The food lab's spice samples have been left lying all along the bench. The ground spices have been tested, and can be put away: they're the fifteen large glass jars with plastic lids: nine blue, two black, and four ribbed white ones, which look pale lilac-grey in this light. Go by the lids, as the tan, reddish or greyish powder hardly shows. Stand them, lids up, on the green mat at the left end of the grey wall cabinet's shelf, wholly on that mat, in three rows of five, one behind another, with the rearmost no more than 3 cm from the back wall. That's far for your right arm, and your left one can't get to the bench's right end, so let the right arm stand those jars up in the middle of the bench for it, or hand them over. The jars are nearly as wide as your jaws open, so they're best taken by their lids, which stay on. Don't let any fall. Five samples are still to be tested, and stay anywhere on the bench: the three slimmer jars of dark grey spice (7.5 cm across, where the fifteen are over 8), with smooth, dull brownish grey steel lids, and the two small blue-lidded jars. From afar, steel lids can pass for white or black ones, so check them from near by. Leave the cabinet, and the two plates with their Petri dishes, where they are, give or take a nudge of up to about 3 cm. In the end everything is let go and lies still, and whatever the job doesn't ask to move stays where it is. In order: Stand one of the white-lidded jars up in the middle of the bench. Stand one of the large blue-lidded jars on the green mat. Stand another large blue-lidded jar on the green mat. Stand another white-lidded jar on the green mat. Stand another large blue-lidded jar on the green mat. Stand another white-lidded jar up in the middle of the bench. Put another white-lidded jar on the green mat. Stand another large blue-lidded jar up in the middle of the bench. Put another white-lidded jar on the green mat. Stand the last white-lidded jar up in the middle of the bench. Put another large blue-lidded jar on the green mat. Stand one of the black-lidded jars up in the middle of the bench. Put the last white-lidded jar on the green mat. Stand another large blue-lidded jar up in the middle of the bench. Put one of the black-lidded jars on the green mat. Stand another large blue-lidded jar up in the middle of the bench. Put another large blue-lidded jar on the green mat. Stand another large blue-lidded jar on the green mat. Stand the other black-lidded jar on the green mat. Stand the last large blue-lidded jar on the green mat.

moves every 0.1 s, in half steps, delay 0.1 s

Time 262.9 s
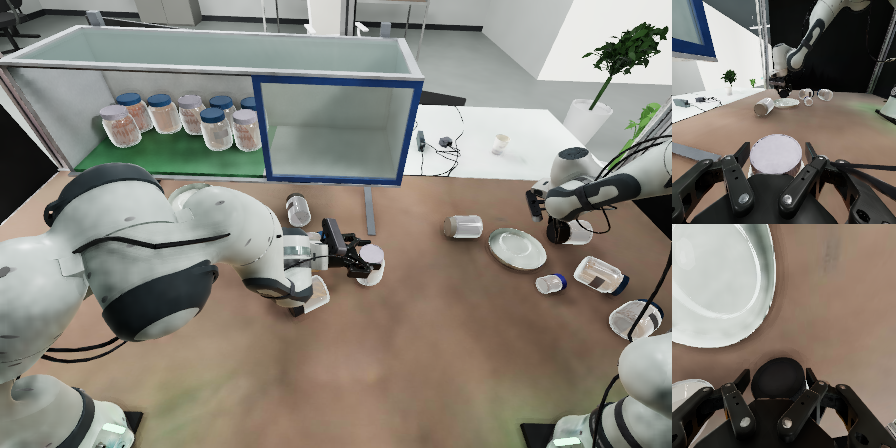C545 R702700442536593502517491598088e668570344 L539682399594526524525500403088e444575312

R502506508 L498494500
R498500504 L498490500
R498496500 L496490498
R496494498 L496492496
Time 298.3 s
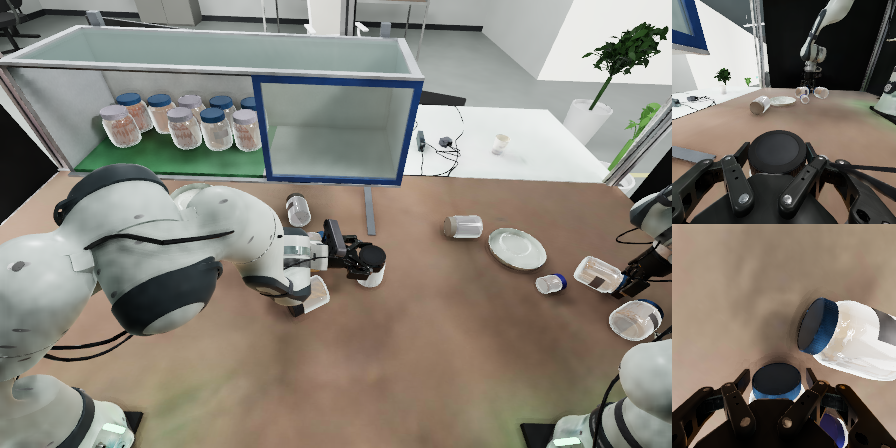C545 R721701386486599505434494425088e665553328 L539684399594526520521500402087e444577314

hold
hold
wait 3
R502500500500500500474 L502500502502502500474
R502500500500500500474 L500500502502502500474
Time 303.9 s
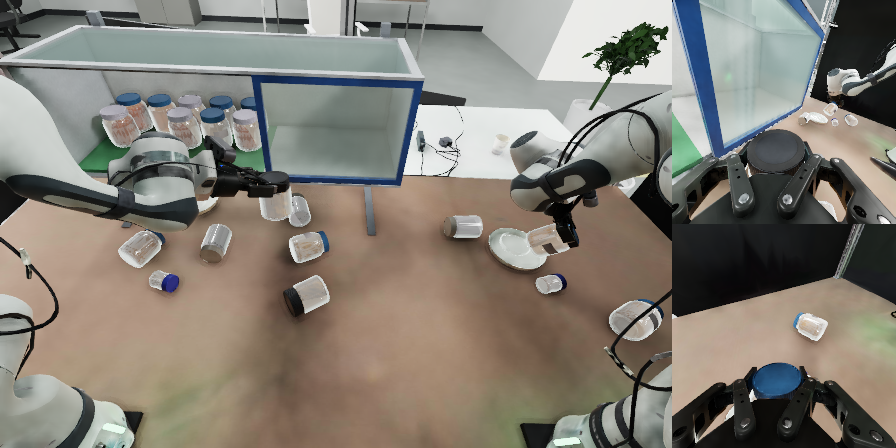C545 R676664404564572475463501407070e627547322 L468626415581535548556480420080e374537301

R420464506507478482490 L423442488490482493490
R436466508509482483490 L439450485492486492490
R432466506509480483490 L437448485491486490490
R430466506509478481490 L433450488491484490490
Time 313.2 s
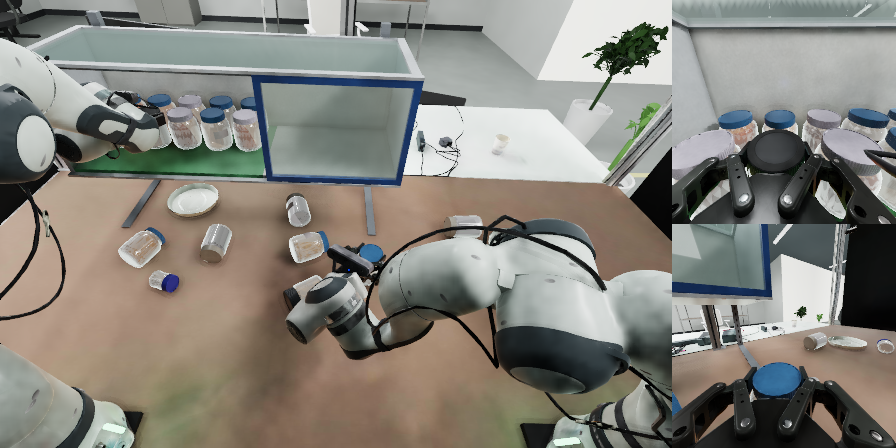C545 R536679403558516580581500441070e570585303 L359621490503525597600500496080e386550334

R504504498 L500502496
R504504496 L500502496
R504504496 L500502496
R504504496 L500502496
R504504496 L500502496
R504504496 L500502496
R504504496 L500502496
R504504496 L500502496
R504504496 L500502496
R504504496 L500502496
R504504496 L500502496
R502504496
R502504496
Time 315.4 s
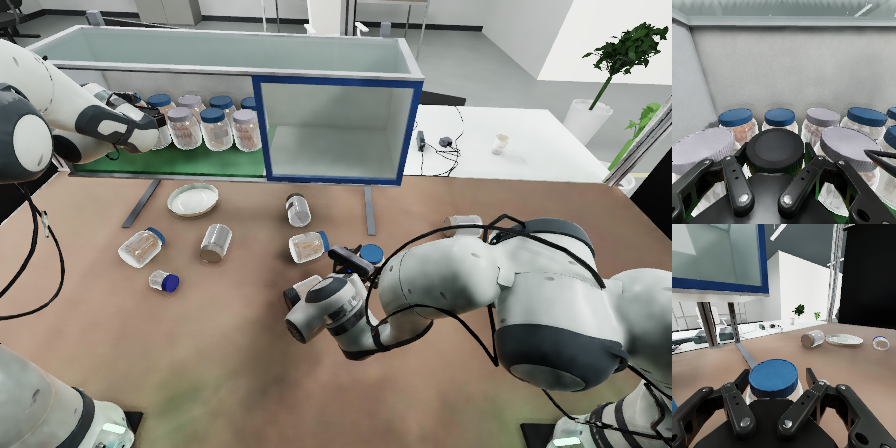C545 R537680402560517578579500439088e570585304 L359621489503526597600500497087e386550333

R496494506
R494494504 L500500504
R490486497 L500498496
R485478491 L499498488
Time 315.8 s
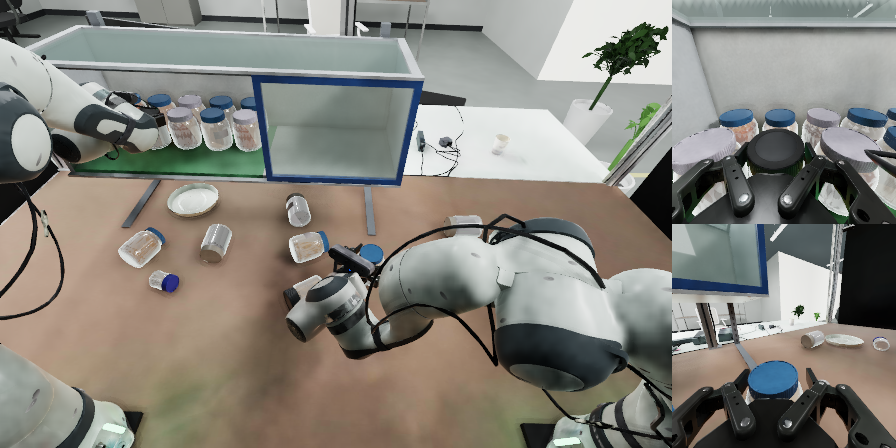C545 R537680402560517578580500439088e570585303 L359621489503526597600500497087e385549333

R477460477 L500494470
R470444468 L499490452
R464426458 L500486426
R461414450 L501482408
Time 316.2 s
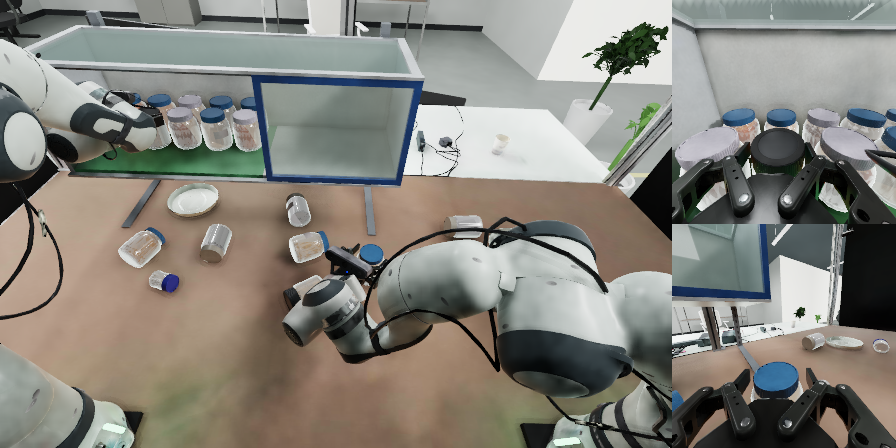C545 R533676399559514580580501440088e570584301 L358620485503526596600499497087e384547330

R477420453492502500500 L509484403e479454413
R496430458486504503500 L517486405e479458413
R532446466478510505500 L535496410502508500500
R564458470472514508500 L551506415502512500500
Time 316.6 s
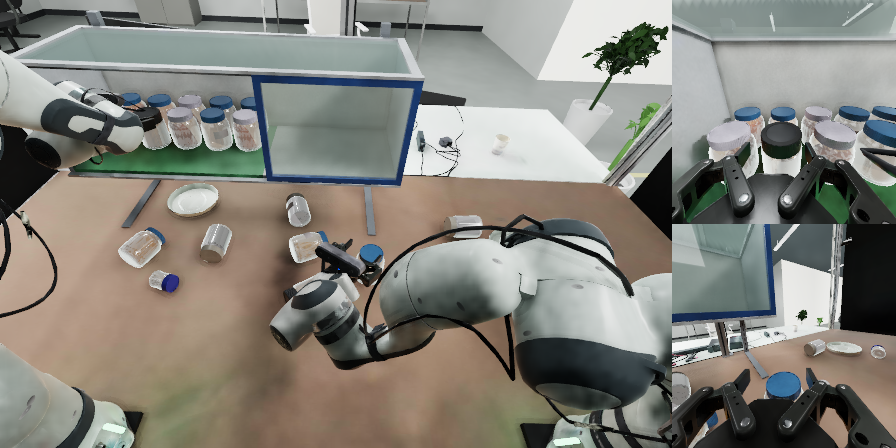C545 R529665395558515580581502441088e572578298 L358617474504527596600500496087e381542320

R591474477468516508500 L566512418502518500500
R605488482464516510500 L574514422502520500500
R593500485467512512500 L568510434504520500500
R597506485465512514500 L573510440504522502500
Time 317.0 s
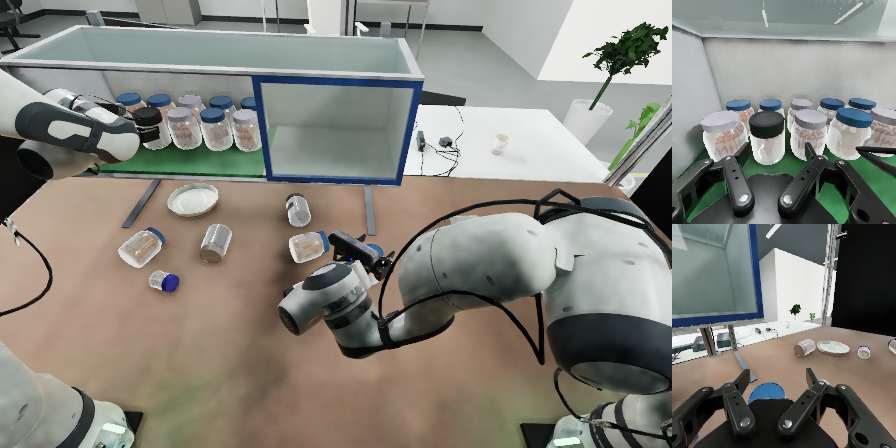C545 R541662395563523574577498436088e578569300 L367620464510529595599498490087e378539312

R599510483465512514500 L577510446504522502500
R603512482463512514500 L583512447504524502500
R579508480471510512500 L566508458506518500500
R579508482471510514500 L566508460506518500500
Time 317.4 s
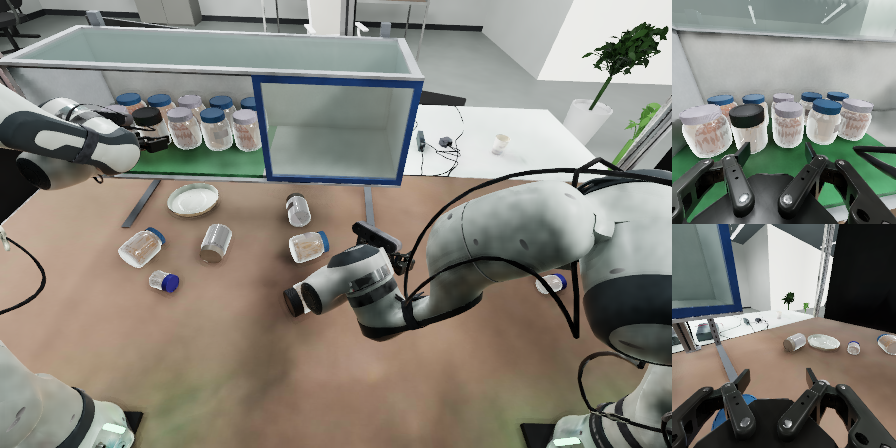C545 R554664396566534567573494432088e586561302 L377623457519530593598498481087e376538307

R581510480469512516500 L568510460506520502500
R591514483467512516500 L576512456504522502500
R575508484471510514500 L564508462504518502500
R579506486471510516500 L566508462506518500500
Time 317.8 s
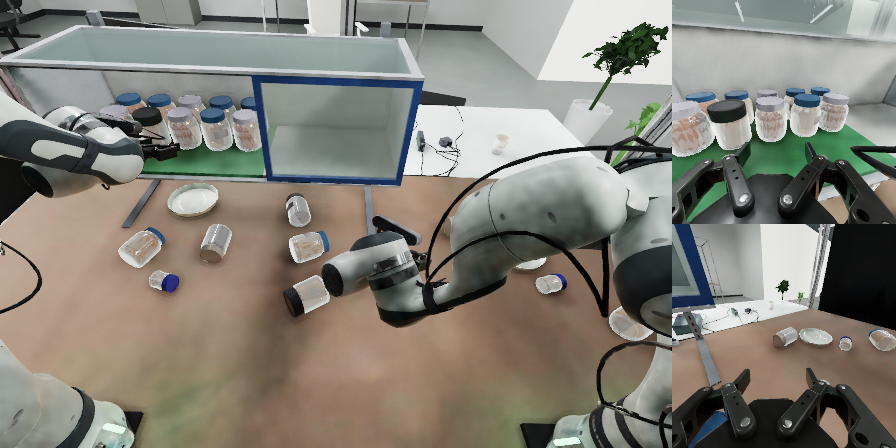C545 R566666397567543560570490429088e593556304 L386626453526531591596499473087e375537305

R583508483471512518500 L570510462506520500500
R591510485469512518500 L578514458506522500500
R573506484473510516500 L562510465504518500500
R575506484473510518500 L564510464504518500500
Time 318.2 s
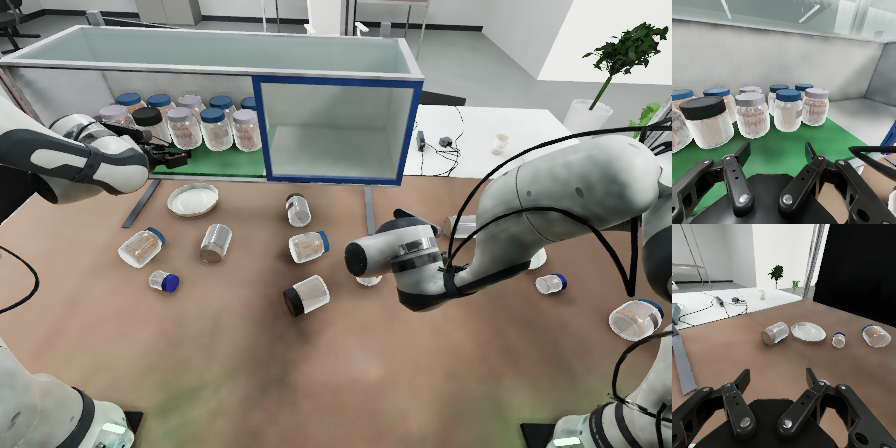C545 R578668398568552552567486427088e600551306 L395628449534531589594499465087e375537303

R577506484473512518500 L568510462504518500500
R585510485471512520500 L578512460504520500500
R567506486477510517500 L564510464504518500500
R569504486477510519500 L566510464506518500500
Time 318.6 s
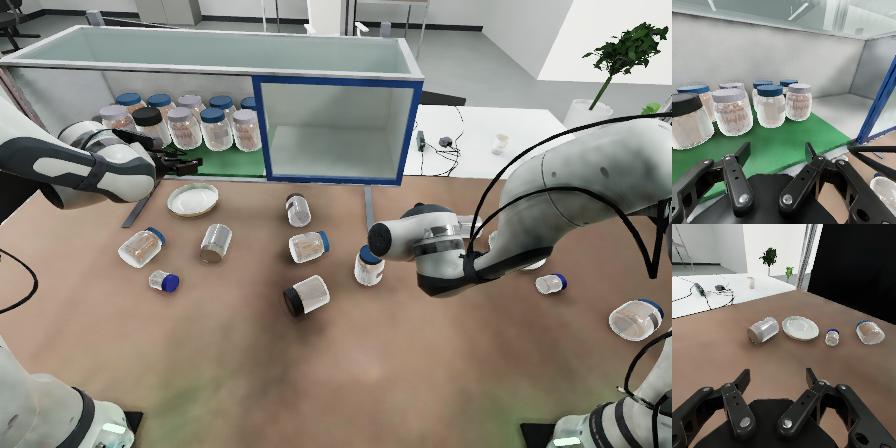C545 R590671399568560543563482424088e607548308 L405631444540533586591499458087e376537302

R571506484475512519500 L568512464506518498500e507498490
R579508484473512522500 L576514460504520498500e510498491
R563504484477510519500 L558512467504518500500
R565502486477510521500 L552514469504516498500
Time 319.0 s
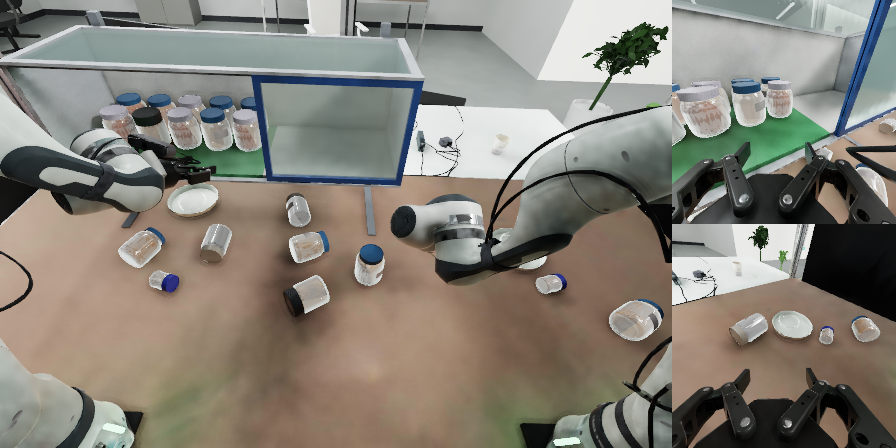C545 R602673400567567533560479423088e612546309 L416633440547533582586500450087e377537302

R567502484477512521500 L554514471504516498500
R577504484477512523500 L564520466502518496500
R559500485481510521500 L555518473502514496500
R561500485481510521500 L559522473500516496500
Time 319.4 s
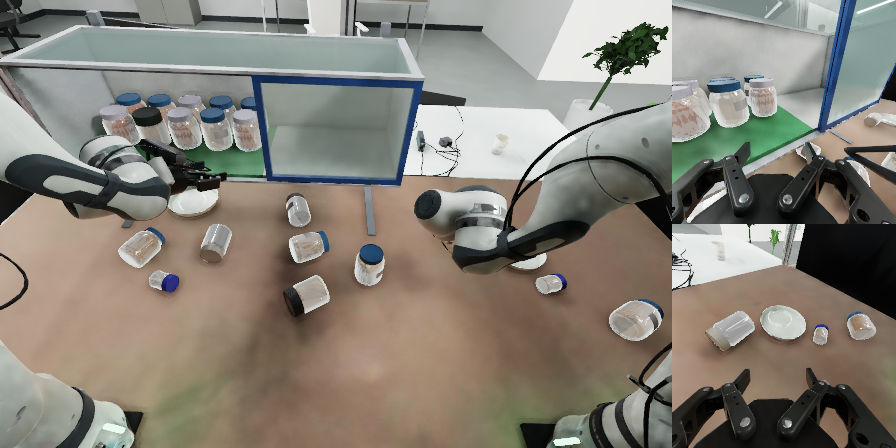C545 R615675400564573523556476421088e618544310 L424635436553533578582501443087e378536302

R563500484481510523500 L565524472500516498500
R571502486479512525500 L576530470500520498500
R555498487483510523500 L565528474500516498500
R559496487483510523500 L565532476498516498500
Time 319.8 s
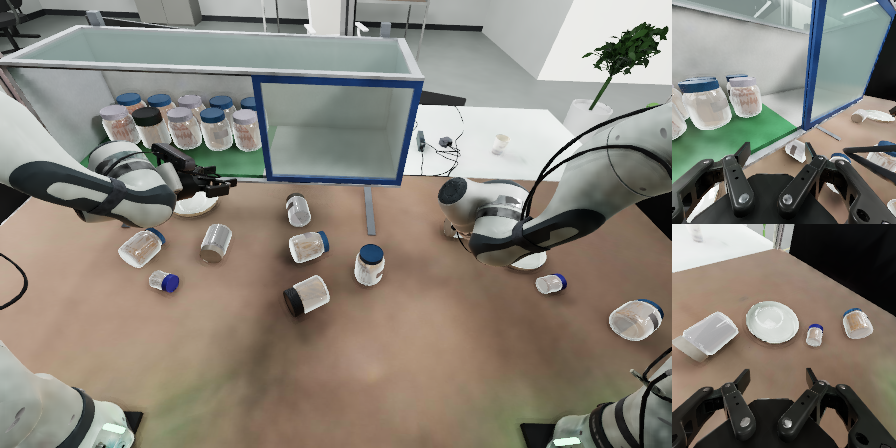C545 R628677400560579512553472420088e623543311 L434637431560533573577501437087e379537302

R561496485483510525500 L567536478498516498500
R569498484483510527500 L575540476498518498500
R553496487487508523500 L563536481498516498500
R555494487487508525500 L565538480498516498500
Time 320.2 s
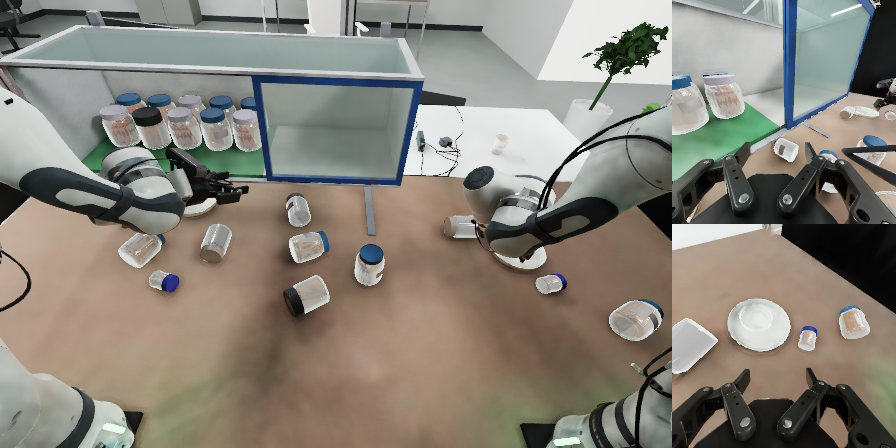C545 R639678400556583504550470419088e627542312 L442640428564534569573501432087e381537303

R557494485487510525500 L567538480498516498500
R565494486487510527500 L575540480498518498500
R551492489491508525500 L563536484498514498500
R553492487491508525500 L567538486498516498500
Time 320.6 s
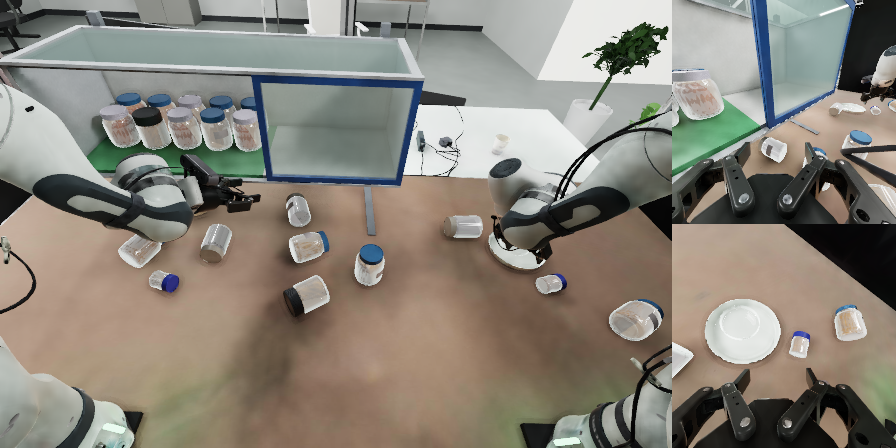C545 R651679399550586496548468418088e631542313 L451643423569534564567501426087e384537305

R555492485491508527500 L572538490498516498500
R565490484492508529500 L580540490498518498500
R549490489493506524500 L566536494498514498500
R553486487495506524500 L568540494498514498500
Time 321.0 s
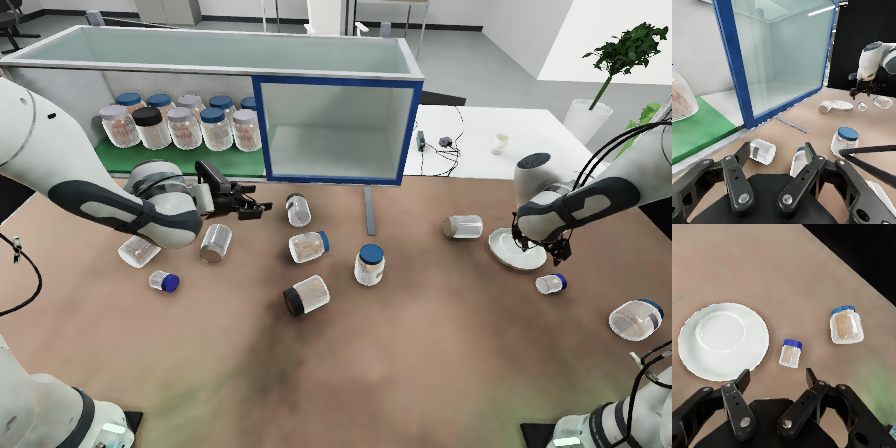C545 R663680396543589488546467418088e635542314 L460646420574535558561501421087e387538308

R553486487495508526500 L572542492498516498500
R561484487496508528500 L580544490498518498500
R548482493497506524500 L566540494498514498500
R554480493499504524500 L568542492498514498500
